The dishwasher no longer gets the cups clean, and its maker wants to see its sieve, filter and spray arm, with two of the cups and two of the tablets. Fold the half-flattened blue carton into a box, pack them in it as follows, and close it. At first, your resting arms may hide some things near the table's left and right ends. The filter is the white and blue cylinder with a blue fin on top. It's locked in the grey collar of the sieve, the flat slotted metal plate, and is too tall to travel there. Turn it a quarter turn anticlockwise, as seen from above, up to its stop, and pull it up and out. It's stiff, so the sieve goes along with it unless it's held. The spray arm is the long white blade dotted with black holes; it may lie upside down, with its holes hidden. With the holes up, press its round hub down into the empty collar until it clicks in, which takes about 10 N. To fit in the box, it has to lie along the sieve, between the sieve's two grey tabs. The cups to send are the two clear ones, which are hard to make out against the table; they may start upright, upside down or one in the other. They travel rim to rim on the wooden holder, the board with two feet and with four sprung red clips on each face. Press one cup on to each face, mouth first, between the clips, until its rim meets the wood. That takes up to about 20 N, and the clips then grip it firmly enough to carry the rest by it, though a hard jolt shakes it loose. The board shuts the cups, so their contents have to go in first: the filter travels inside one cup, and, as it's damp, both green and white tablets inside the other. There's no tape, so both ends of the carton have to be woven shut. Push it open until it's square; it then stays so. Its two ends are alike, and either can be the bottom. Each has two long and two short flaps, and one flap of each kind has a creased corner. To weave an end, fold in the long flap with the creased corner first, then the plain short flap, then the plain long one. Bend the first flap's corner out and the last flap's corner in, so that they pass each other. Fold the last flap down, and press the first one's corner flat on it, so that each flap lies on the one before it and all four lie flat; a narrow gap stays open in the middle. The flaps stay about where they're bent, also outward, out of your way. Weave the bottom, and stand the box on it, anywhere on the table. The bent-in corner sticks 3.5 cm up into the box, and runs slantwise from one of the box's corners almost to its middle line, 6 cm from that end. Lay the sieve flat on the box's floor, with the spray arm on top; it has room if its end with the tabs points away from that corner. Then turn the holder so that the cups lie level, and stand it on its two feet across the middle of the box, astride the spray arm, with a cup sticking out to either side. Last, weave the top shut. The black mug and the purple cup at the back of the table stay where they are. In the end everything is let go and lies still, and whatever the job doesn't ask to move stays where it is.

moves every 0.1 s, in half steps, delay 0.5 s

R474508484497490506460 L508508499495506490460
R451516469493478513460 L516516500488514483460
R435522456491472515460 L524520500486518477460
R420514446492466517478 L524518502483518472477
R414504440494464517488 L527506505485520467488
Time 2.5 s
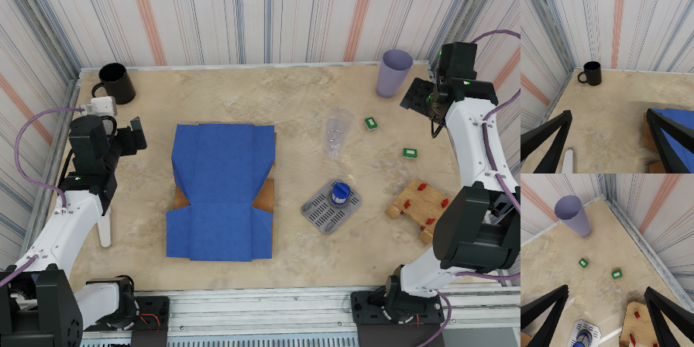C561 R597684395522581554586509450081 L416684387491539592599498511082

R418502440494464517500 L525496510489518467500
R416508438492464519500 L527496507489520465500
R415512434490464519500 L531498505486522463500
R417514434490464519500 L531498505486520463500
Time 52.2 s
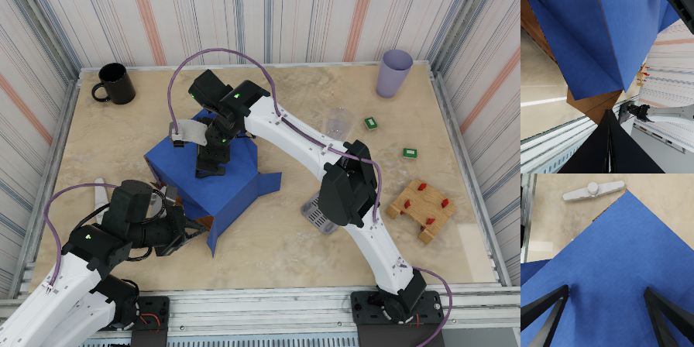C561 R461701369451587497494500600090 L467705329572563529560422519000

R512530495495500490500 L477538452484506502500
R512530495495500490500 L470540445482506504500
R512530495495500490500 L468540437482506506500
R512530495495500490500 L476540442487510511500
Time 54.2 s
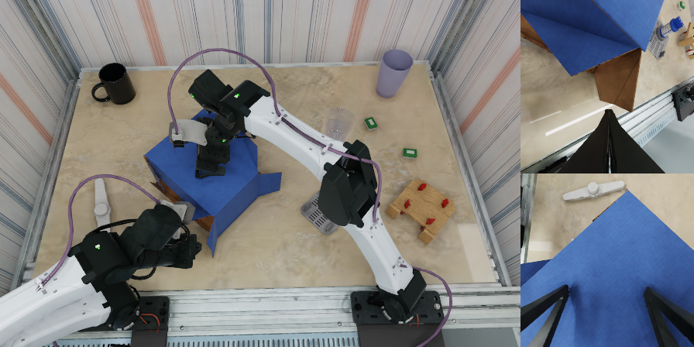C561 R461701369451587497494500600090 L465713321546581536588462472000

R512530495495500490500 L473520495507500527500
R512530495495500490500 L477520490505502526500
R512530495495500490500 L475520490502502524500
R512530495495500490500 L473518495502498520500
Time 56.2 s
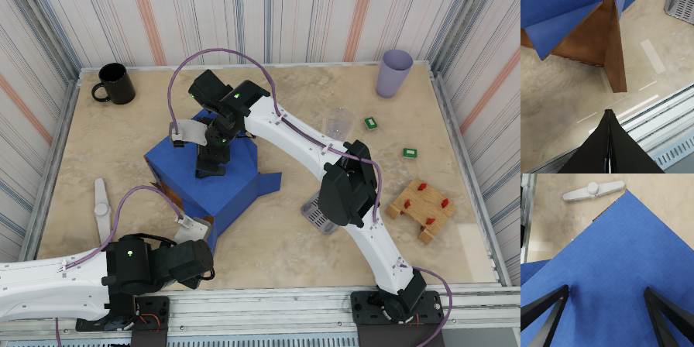C561 R461701369451587497494500600090 L463716317525586545591495459000

R512530495495500490500
R512530497495500490500
R512530495495500490500
R512530495495500490500
R512530495495500490500
R512530495495500490500
R512530495495500490500 L502500498509508511500
R512530495495500490500 L502502496518514524500
R512530495495500490500 L506502495525520534500
R512530495495500490500 L504496500530518537500
R512530495495500490500 L509484507534516535500
R512530495495500490500 L513476511535516533500
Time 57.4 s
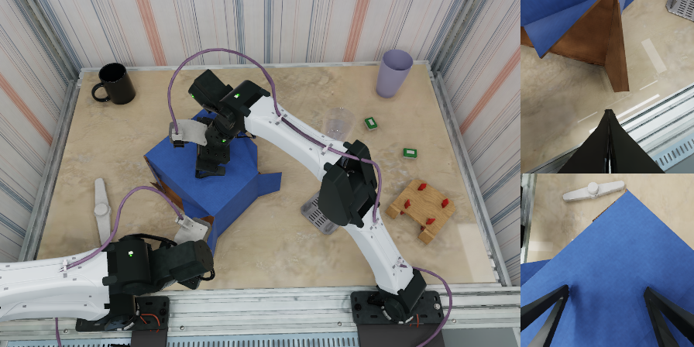C561 R461701369451587497494500600090 L463717317524586545591496458000

R512530497495500490500 L513474513535518533500
R512530495495500490500 L509478513536518537500
R512530495495500490500 L509478511536520539500
R512530497495500490500 L509480509534522541500
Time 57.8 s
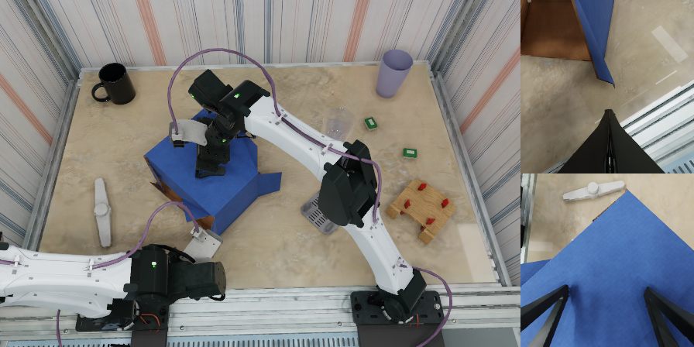C561 R461701369451587497494500600090 L465720315512584554581523446000

R512530495495500490500 L511478507534522541500
R512530495495500490500 L511478507534524543500
R512530495495500490500 L511478507535524545500
R512530495495500490500 L511478507535526545500
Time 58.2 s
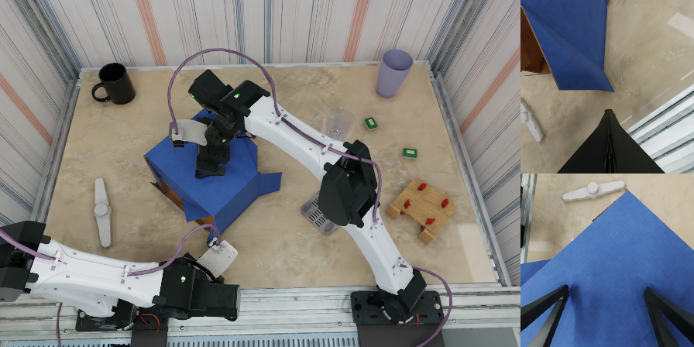C561 R461701369451587497494500600090 L467721315504577564571543444000

R512530495495500490500 L511478507533526547500
R512530495495500490500 L511478505533528549500
R512530495495500490500 L513476505535528551500
R512530495495500490500 L513476505535528551500
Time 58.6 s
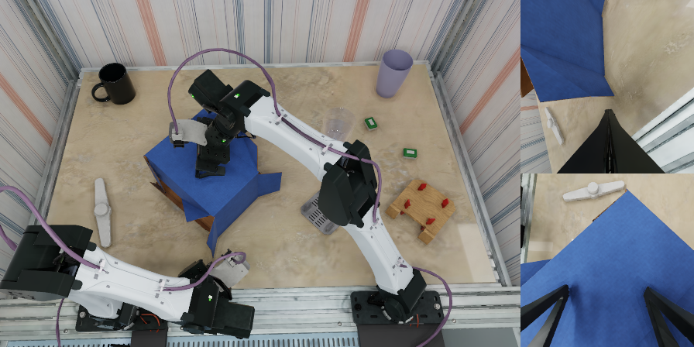C561 R461701369451587497494500600090 L470721315498566575553565445000

R512530495495500490500 L513478505533526551500
R512530495495500490500 L513478507533526549500
R512530497495500490500 L513482511526522540500
R512530495495500490500 L511486513521518530500
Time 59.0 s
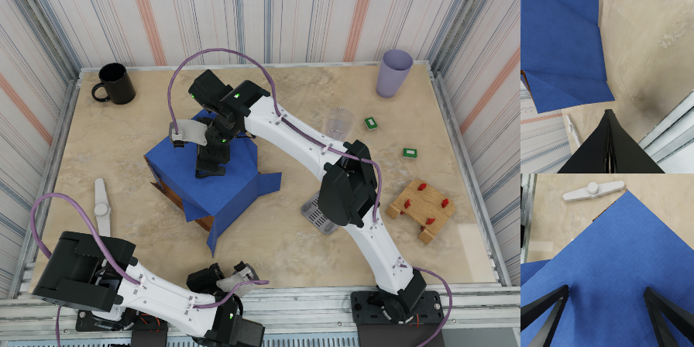C561 R461701369451587497494500600090 L473722315496555583535579449000

R512530495495500490500 L510488519514512523500
R512530495495500490500 L508494523512510517500
R512530497495500490500 L507500525507508513500
R512530495495500490500 L501502528507504513500
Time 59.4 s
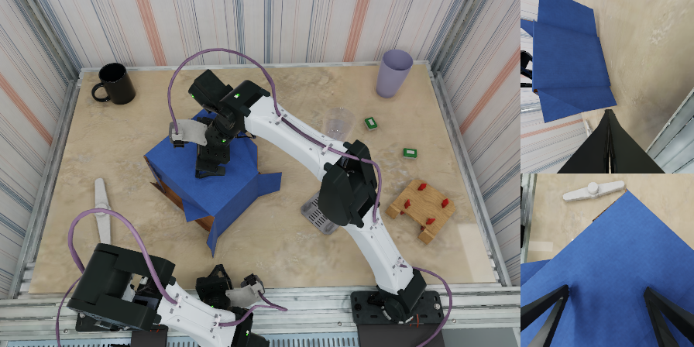C561 R461701369451587497494500600090 L475723315496543590515589458000

R512530495495500490500 L497502528505504512500
R512530497495500490500 L499500526505504510500
R512530495495500490500 L496496520505504510500
R512530495495500490500 L500492518505504508500
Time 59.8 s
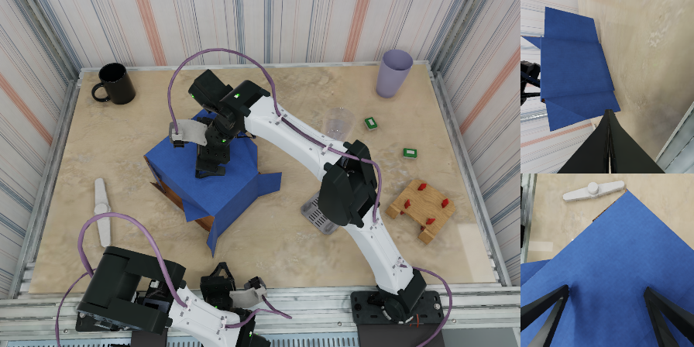C561 R461701369451587497494500600090 L477723317499540592509591461000

R512530495495500490500 L502492518505504506500
R512530497495500490500 L500490518505502506500
R512530495495500490500 L496488519505502508500
R512530495495498490500 L494486517505502510500
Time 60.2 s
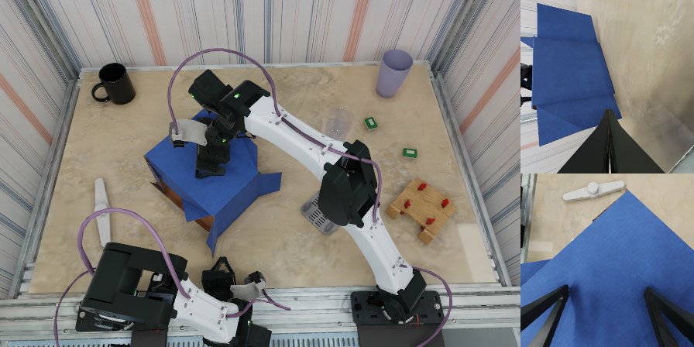C561 R461701369451587497494500600090 L476725321498539592507592461000

R512530495495500490500 L490486517503502512500
R512530495495500490500 L493486513503502508500
R512530495495500490500 L497484510503502506500
R512530495495500490500 L499484506504504504500
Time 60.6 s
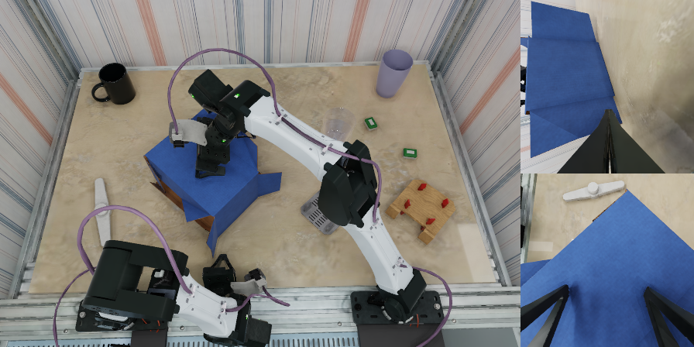C561 R461701369451587497494500600090 L476726323497539592506592461000

R512530497495500490500 L499482506504502504500
R512530495495498490500 L499482506504502504500
R512530495495500490500 L499482506
R512530497495500490500 L498484504
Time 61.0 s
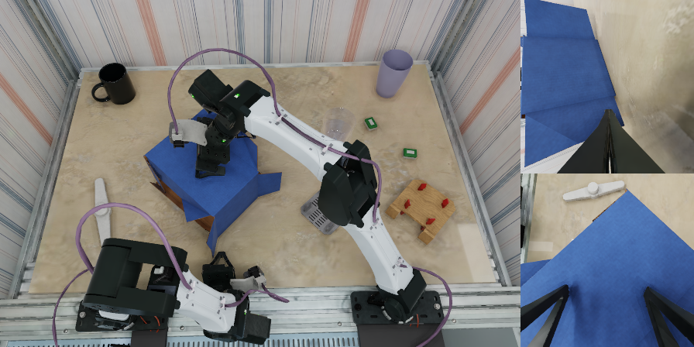C561 R461701369451587497494500600090 L475727324496539592503592461000

R512530495495500490500 L496488504
R512530495495500490500 L494494503503500506500
R512530497495500490500 L494496503501500506500
R512530495495500490500 L496498500
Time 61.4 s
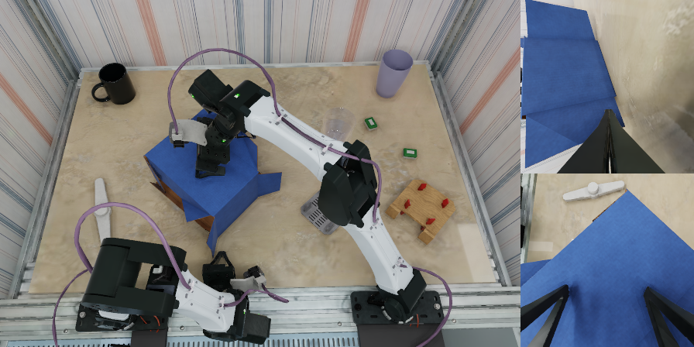C561 R461701369451587497494500600090 L476726324497538592503592462000

R512530497495500490500
R512530495495500490500
R512530495495498490500
R512530495495500490500
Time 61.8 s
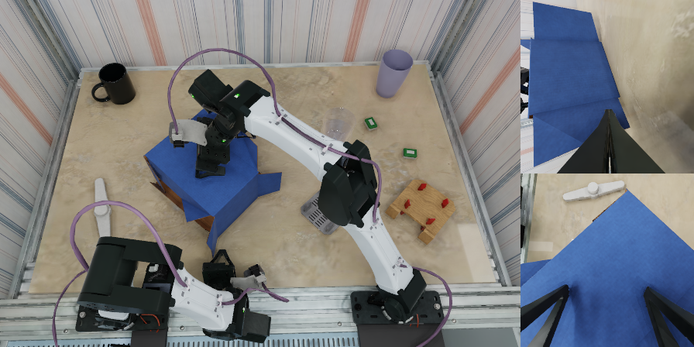C561 R461701369451587497494500600090 L476725325497537593502593463000

R512530497495500490500
R512530495495500490500
R512530495495500490500 L511472505484496500500
R512530497495500490500 L521442512468492499500
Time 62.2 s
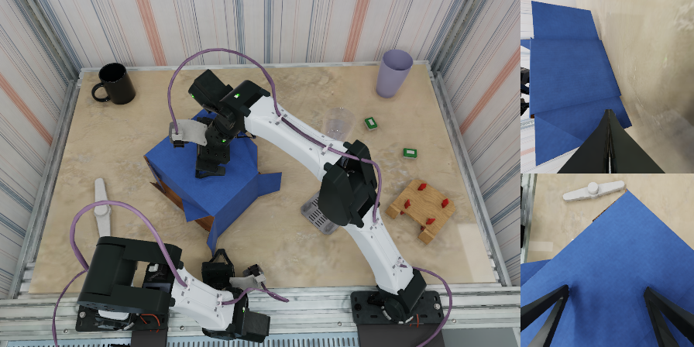C561 R461701369451587497494500600090 L475725325497537593501593463000

R512530495495498490500 L534416517453488497500
R512530495495500490500 L540408516446490499500
R512530495495500490500 L533426509440494504500
R512530495495500490500 L526442501436498504500
R512530495495500490500 L519460492438502498500
R512530495495500490500 L519470486439504488500
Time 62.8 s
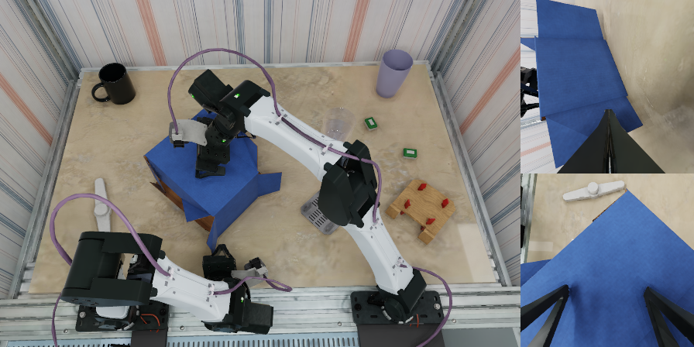C561 R461701369451587497494500600090 L478715328495546589508589455000

R512530495495500490500 L514482481442506480500
R512530497495500490500 L518486478445508471500
R512530497495500490500 L524492474448510463500
R512530495495500490500 L529494473450510457500
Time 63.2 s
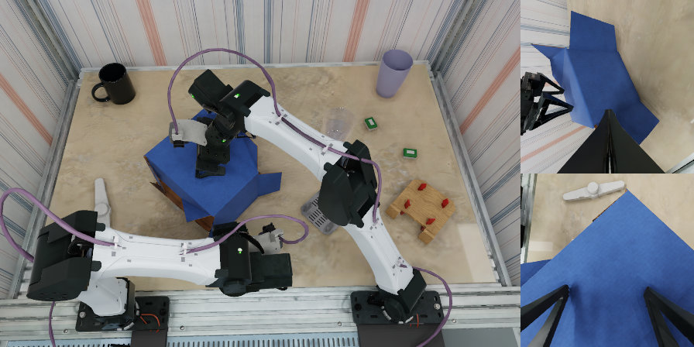C561 R461701369451587497494500600090 L484701332492567574516574435000

R512530495495500490500 L536496474453510450500
R512530495495500490500 L538500474455510448500
R512530497495500490500 L542504474454512446500
R512530495495498490500 L544504474454512444500
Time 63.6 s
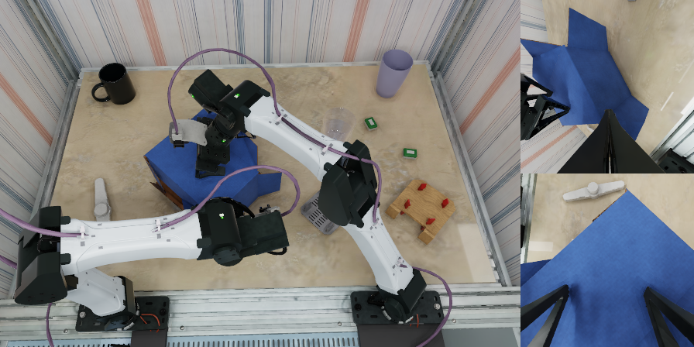C561 R461701369451587497494500600090 L482697332500584554524552418000

R512530495495500490500 L544498474460514440500
R512530497495500490500 L539492472465516435500
R512530497495500490500 L529486467477520430500
R510530495495498490500 L519480466487522427500
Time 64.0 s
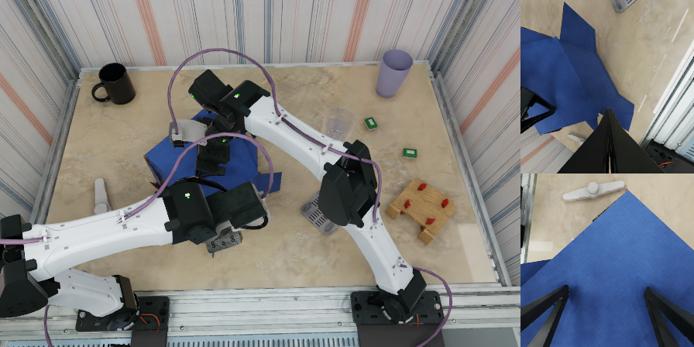C561 R461701369451587497494500600090 L479696330515592536533529410000

R512530495495498490500 L506480459497524428500
R512530497495500490500 L498476456505524429500
R510530495495500490500 L497478454510526435500
R510530495495500490500 L500478456512528439500
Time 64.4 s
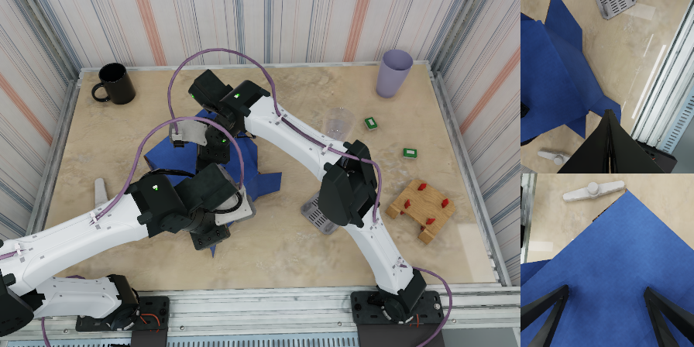C561 R461701369451587497494500600090 L476698328532592523538510408000

R510530497495500490500 L517476470509526453500
R512530497495500490500 L527480487513522465500
R512530497495500490500 L530486501514518475500
R510530495495498490500 L533492511516514476500
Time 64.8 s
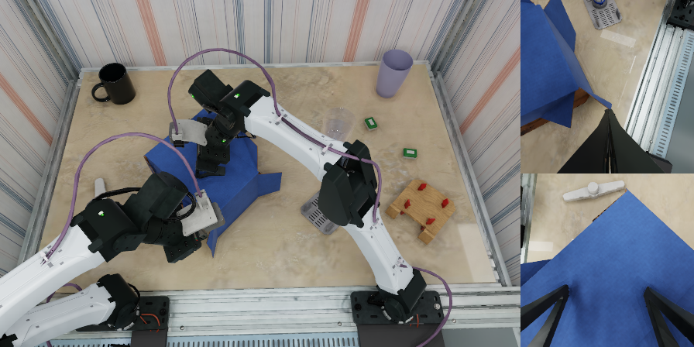C561 R461701369451587497494500600090 L467699321555581522538499408000

R512530497495500490500 L540488522520510476500
R510530497495500490500 L549484525520510476500
R510530495495500490500 L553484527518510478500
R510530495495500490500 L553482525516508478500
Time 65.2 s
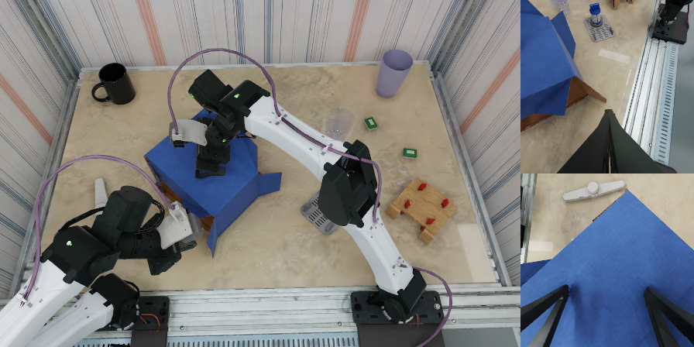C561 R461701369451587497494500600090 L464701318565573523535498406000

R512530497495500490500 L551484525512506481500
R510530497495500490500 L547484524508504481500
R510530497495500490500 L544486520506504483500
R510530497495500490500 L542490514504504483500
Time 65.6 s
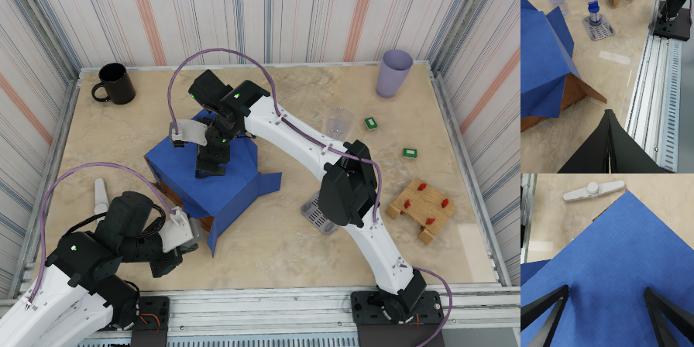C561 R461701369451587497494500600090 L465703319567571524533501406000

R510530495495498490500 L541492510502504484500
R510530497495500490500 L539494510500504484500
R510530497495500490500 L537488510502504484500
R510528497495500490500 L535482511504504483500
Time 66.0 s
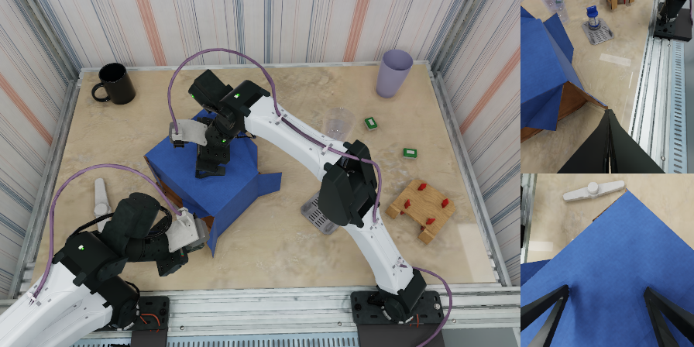C561 R461701369451587497494500600090 L468704320568569525533502406000

R510530497495500490500 L533480511504506483500
R510530497495500490500 L533478511504506483500
R510530497495500490500 L533480511504506483500
R510530497495500490500 L533478511504506483500
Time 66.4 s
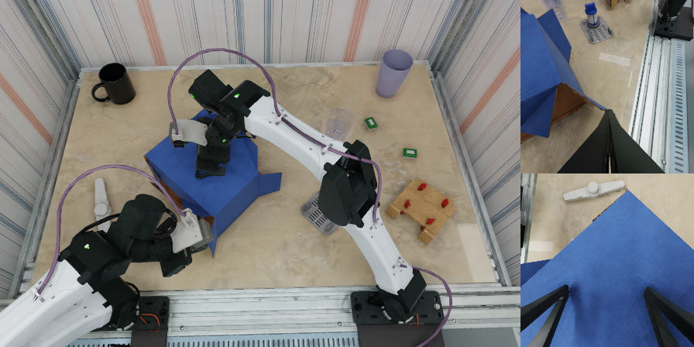C561 R461701369451587497494500600090 L469706320567570524533501405000

R510530497495500490500 L531478509506506483500
R510530497495500490500 L527478507504506483500
R510528497495500490500 L521480506505504485500
R510530497495500490500 L515484505505502489500
